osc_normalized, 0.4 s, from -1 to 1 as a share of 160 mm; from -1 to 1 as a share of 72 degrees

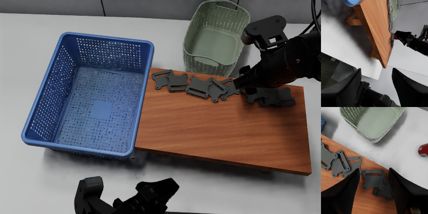R 371 -172 156, 41 14 -90, 38 -92 3, 55. L 111 10 174, 60 -65 -47, 36 -31 88, 58. Camera -2 11 691, 48 2 -88, 5 -100 0

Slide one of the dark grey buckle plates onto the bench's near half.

[-0.002, -0.009, 0.005, 0.000, -0.002, -0.001, -0.09, -0.057, 0.248, -0.102, 0.006, -0.031, 0.029, -0.16]
